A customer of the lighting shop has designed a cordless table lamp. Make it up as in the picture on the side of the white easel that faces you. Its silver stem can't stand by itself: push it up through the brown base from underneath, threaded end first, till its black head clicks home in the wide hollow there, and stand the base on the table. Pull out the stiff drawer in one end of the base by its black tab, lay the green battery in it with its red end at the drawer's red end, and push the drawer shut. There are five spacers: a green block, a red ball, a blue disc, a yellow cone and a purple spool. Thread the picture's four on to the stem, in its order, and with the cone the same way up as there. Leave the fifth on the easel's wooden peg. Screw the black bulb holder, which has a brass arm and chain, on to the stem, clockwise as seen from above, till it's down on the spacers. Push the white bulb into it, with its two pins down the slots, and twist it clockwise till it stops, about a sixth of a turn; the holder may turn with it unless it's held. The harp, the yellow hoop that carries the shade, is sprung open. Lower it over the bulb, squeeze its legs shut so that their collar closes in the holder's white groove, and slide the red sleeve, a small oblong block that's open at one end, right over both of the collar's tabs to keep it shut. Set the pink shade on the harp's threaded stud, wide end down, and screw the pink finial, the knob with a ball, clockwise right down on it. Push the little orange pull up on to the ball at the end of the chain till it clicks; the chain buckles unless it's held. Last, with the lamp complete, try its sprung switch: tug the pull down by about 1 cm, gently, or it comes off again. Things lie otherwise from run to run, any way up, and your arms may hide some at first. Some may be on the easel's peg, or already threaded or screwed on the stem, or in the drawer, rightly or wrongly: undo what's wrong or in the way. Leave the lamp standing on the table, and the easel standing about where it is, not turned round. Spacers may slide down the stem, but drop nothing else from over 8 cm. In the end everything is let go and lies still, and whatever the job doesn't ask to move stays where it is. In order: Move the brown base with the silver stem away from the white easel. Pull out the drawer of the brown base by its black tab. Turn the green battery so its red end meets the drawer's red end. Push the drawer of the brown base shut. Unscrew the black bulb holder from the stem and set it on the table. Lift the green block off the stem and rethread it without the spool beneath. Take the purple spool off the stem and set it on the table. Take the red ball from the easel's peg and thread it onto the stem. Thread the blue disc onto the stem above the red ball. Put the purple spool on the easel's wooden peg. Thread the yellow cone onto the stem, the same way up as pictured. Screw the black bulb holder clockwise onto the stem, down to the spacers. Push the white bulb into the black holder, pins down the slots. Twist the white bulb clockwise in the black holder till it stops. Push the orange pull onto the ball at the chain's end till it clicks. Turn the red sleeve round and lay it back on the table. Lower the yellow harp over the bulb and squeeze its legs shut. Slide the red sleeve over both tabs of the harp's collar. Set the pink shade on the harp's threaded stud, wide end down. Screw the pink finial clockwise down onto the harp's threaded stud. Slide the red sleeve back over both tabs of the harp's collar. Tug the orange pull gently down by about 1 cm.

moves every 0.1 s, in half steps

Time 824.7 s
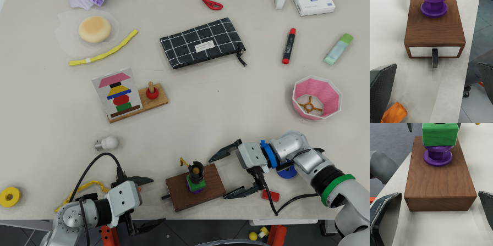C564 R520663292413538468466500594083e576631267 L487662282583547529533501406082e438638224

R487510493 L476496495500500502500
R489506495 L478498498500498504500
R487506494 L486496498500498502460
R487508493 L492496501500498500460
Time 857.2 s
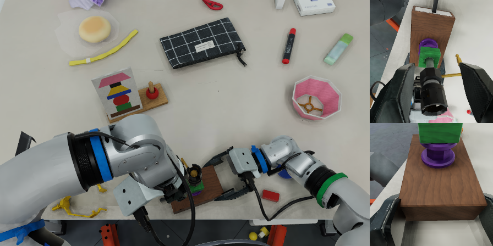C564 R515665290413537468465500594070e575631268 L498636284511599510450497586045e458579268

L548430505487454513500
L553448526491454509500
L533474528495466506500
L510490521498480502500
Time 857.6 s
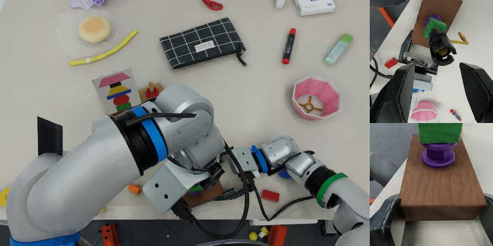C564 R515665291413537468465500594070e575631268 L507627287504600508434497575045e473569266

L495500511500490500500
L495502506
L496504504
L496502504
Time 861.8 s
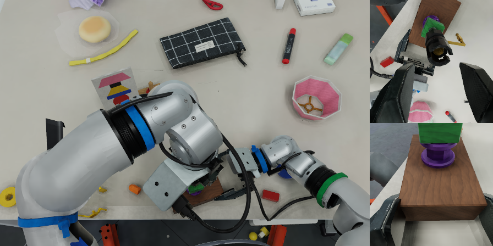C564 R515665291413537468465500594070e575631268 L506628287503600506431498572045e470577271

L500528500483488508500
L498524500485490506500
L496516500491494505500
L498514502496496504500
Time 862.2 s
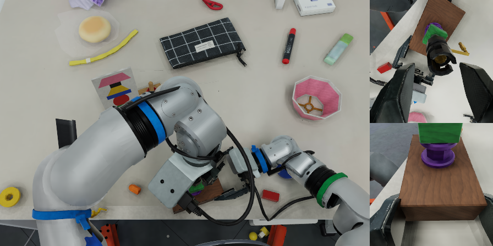C564 R515665291413537468465500594070e575631268 L506632287500600499427500568045e473579272

L498516502
L498520502
L498520502
L500512502
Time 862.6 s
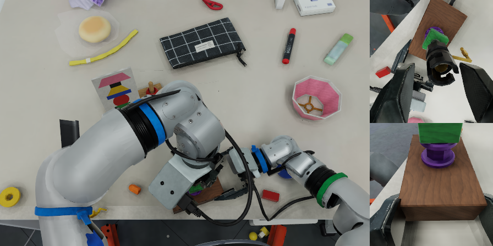C564 R515665291413537468465500594070e575631268 L506635287499600498427501568045e472581273

L502506502
L500502504
hold
hold
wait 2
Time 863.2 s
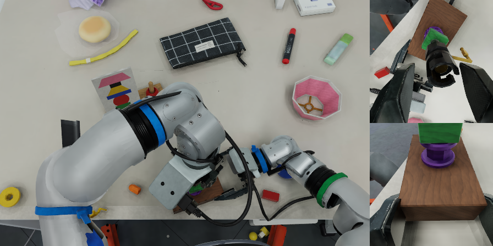C564 R515665291413537468465500594070e575631268 L506635287499600498427500568045e472582274

hold
L500500504504500502500
hold
hold
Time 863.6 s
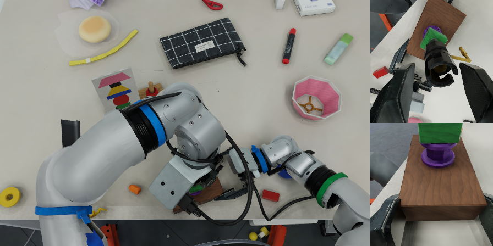C564 R515665291413537468465500594070e575631268 L506636288498600499427499568045e472582274

L500500500500502502460
L500500500500502500460
L500500500500500500468
L500498500500500500472
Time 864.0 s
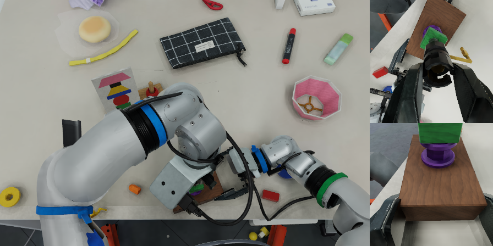C564 R515665291413537468465500594070e575631268 L506636288498600499427499568028e472581273

L500500500500500500472
L500500500500500500472
L500492500500458500490
L500484500500414500490
L498488498498382498490
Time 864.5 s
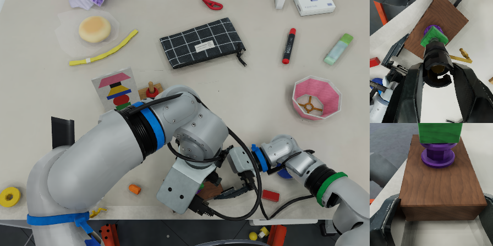C564 R515664291412536468465498594070e575631268 L506634288498600500411498546028e472576271

R504506496 L498498500496374496490
R504510496 L498500500496372496490
R504508496 L498500502498372498490
R502508496 L498498502498370498490
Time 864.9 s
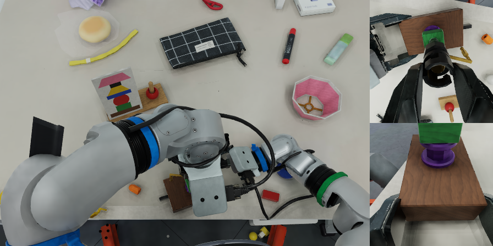C564 R515664291413536468465498594070e575631269 L506633288499600499403499474028e472569265

R502508496 L496498504500372496490
R504508496 L496498504500372498490
R504508498 L496498504500372498490
R504508498 L496498504500372498490
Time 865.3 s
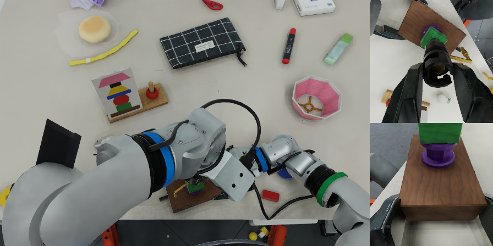C564 R515664291413536468465499594070e575631268 L506633288500600500438499421028e475565261

R502506498 L494498503500372498490
R502506498 L493496505500372498490
R502506498 L493496505500372498490
R502504498 L494496503500414498490
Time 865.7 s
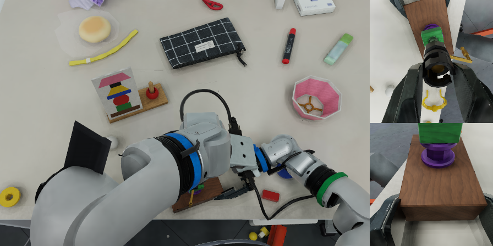C564 R515665291413537468465499594070e575631268 L506633288500600501514501401028e482564260

R502504498 L496496504500456498490e502504504
R502504498 L495494506502486498490
R502504498 L499494506502494498490
L499496508
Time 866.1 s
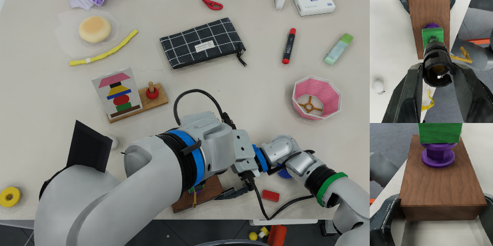C564 R515665291413537468465499594070e575631268 L506633288500600501525501403028e483565260

R502504498 L499496508
R502504498 L499496508
R502504498 L497496508
R502504498 L497496508
R502504498 L497496508
L497496508
L497496508
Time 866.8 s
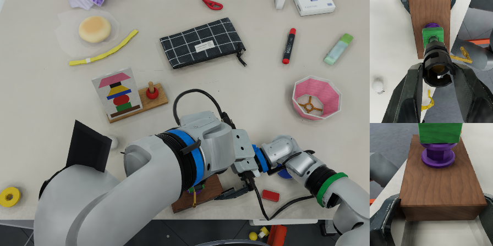C564 R515665291413537468465499594070e575631268 L505633288501600501525500403028e482565260

L497496506
L497498506
L499498506
L500498504
L500498504502500500514
L500498504502500500514
L500498504502500500512
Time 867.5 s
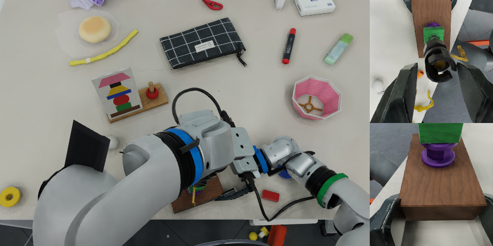C564 R516666291413538468466500594070e575631268 L506633288501600501526500403040e482565260

R498496502
R498496502
R498496502
R498496502
R498496502 L498500502502542502500
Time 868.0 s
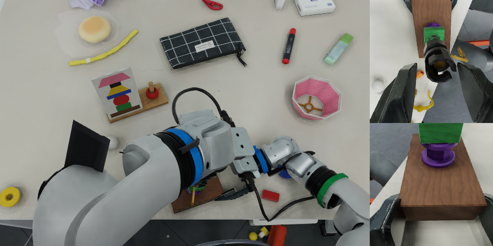C564 R516666291413538468466500594070e575631268 L505633289501600501524501403041e481565260

R498496502 L498502502502584502500
R498496502 L500504498500618502500
R498496502 L505508494500626504500
R498496502 L505506494500628504500
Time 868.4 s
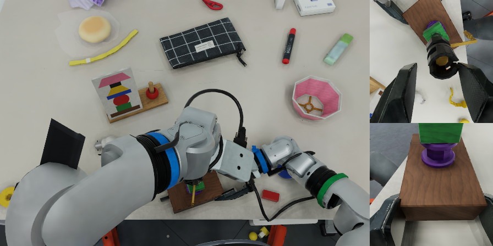C564 R516666291413538468466500594070e575631268 L505633289502600501463502407041e476565262

R498496502 L505506494500628504500
R498496502 L505504494500628504500
R498496502 L505504492500630502500
R498496502 L507502495500628502500
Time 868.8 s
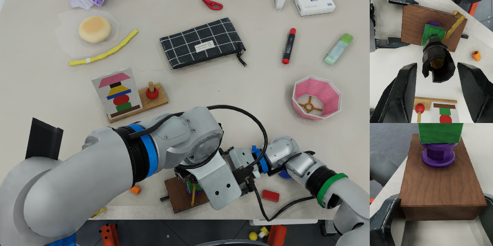C564 R516666291413538468466500594070e575631268 L505634289501600499410500456041e471569265

L505500494500628502500
L507498495500628502500
L507498493500628502500
L507498493500628502500
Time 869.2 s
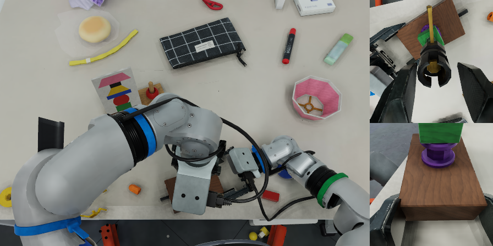C564 R516666291413538468466500594070e575631268 L505635289498600499402499519041e470575270

L505498494500628500500
L505496494498586500500
L504492496500544498500
L509492495500514498460
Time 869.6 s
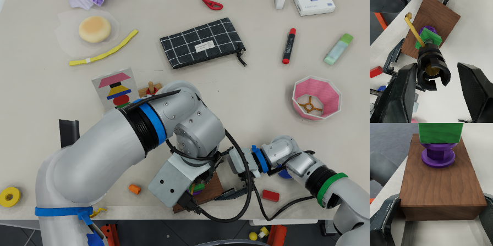C564 R516666291413538468466500594070e575631268 L505635289496600501425497566036e473581273

L509496493498506496460
L509498493498504498470
L509498491498504498470
L509498491498504498470
L509492491498462496490
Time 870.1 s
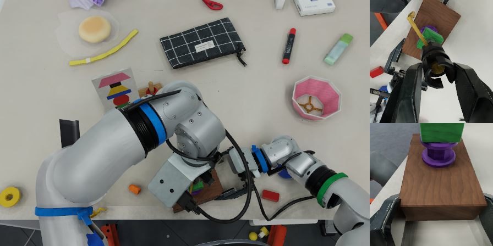C564 R516665291413537468466500594070e575631268 L505635289496600501425496566030e472580273

L509484493498418496490
L507488491497386494490
R504508496 L507498491495376493490
R505510494 L505500492495374493490
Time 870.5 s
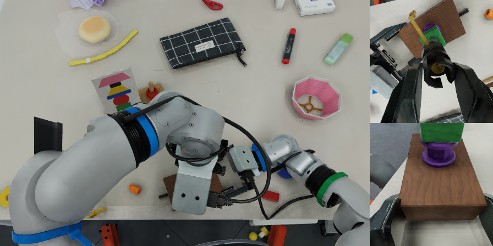C564 R515664291412536469466498594070e575631268 L505632289498600501401498511029e471572267

R504510496 L505502492497374494490
R502508496 L503502494497374494490
R502504498 L501504494496374496490
R502504498 L499506494494374495490
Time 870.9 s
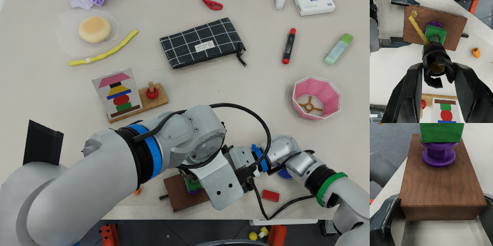C564 R515665291413537468466499594070e575631268 L506631289500600501419501441029e473566262

R502504498 L499506494494374497490
R502504498 L497506494496374498490
R502504498 L496504496496374498490
R502504498 L496502496498372498490
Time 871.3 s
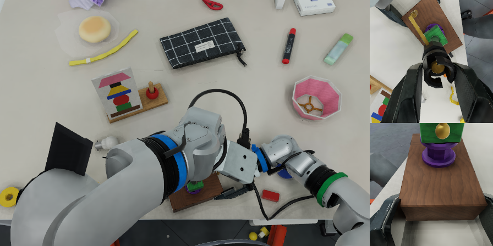C564 R515665291413537468466500594070e575631268 L506632289501600502470502404029e479563259

L496502496496372498490
L496500496496416498490e513508507
L496500496496458498490e497508510
L500500496498490500490
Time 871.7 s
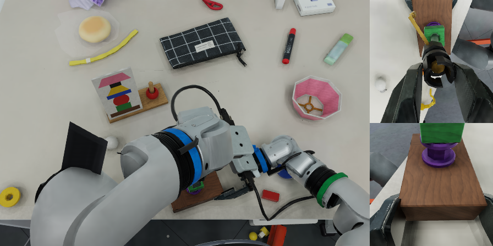C564 R515665291413537468466500594070e575631268 L505632289501600501525501403029e482564260

L502502496
L502502498
L502502498
L502504496
L502504496
L502504496
L502504496
L502504496
L502504496
L502504496
L502504496
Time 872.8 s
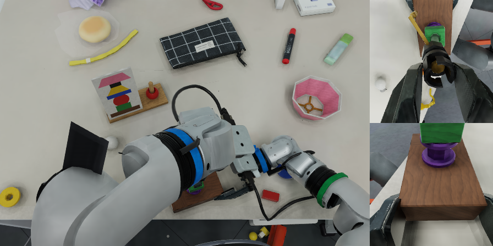C564 R515665291413537468466500594070e575631268 L505632289501600502526502403029e482564260

L500502498
L500502498
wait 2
L500480498
L500458498
L500462502
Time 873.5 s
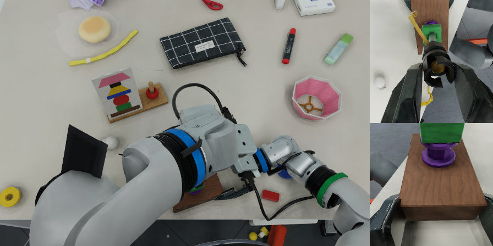C564 R516665291413537468466500594070e575631268 L506628288501600501526500403029e482563259

L499478506e492496497
L498494504e490502503
L498496504
L498496502
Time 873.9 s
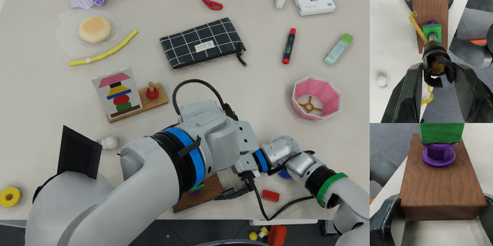C564 R516665291413537468466500594070e575631268 L506627288501600501526500403029e482563259

hold
hold
hold
hold
hold
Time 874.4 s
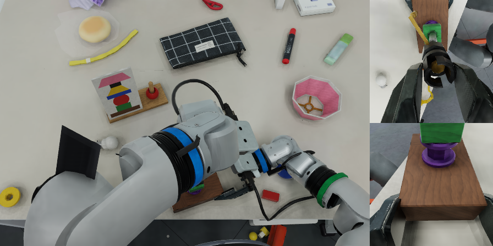C564 R516665291413537468466500594070e575631268 L505627288501600501526500403029e482563259

hold
hold
hold
hold
R500500500500500500514
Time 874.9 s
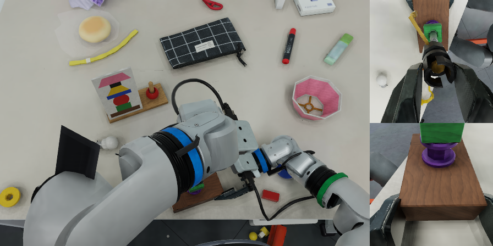C564 R515665291413537468466499594071e575631268 L505627288501600501526501403029e482563259

R500500500500500500514
R500502500500500500510
hold
hold
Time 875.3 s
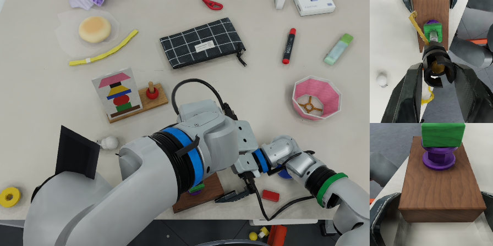C564 R515665291413537468465499594082e575631268 L505627288501600501526501403029e482563259

hold
hold
hold
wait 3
R502474500 L474504515
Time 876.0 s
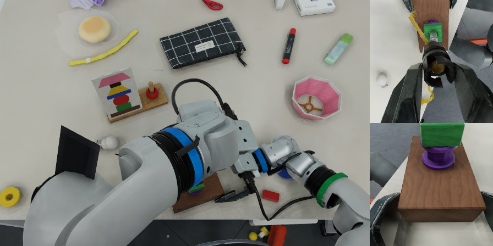C564 R516665291413537468465499594082e576630268 L505626289501600501526501403029e481563259

R504450500 L450506531
R502428500500500498500 L429510542
R489424495503500492500 L431526545500502500490
R481426490504500482500 L435538545
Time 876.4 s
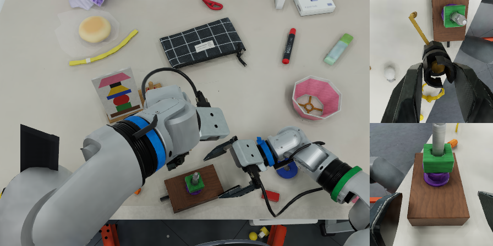C564 R516654291415542469466499594082e580624269 L494629295502600502527501404029e474565261

R475432485507500477500 L441546544498504500490
R483458488502502484500 L445550544
R491482491499502492500 L451552547500504498490
R498496498 L453554545500504496490
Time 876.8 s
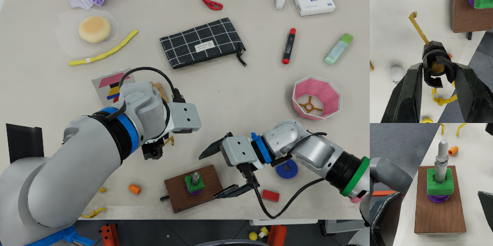C564 R514648289419550470466501594082e581618270 L485638302503600500525499403029e468572267

R500494502502500500470 L462560538
R500494502502500502470 L470566531500504498490
R500494502502500502482 L481556522e483548524
R500494504 L490550517e486542519
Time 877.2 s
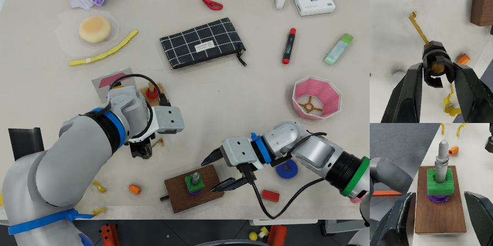C564 R513648289419550470466501594053e581618270 L479650306504600497524496403029e465580271

R500494504 L503542510
R500494504 L507538509
R500496504 L510534505
R500496504 L508530501
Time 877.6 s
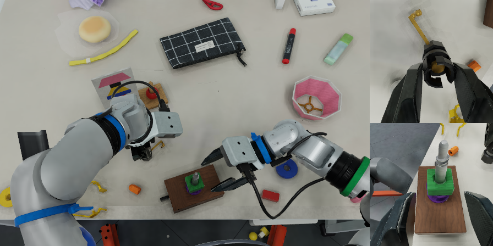C564 R513648289419550470466501594053e581618270 L478656307504600498524497403029e464585273

R500496504 L510522503
R500496504 L510518503
R500496504 L508518499
R500496502 L507522495
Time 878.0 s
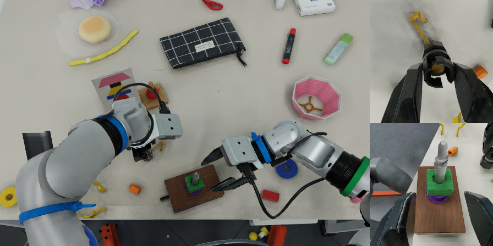C564 R513648290418550470466500594053e581618270 L478659308504600499524498403029e464587274

R500496502 L508520497
L510516499
L510510501
L508504501
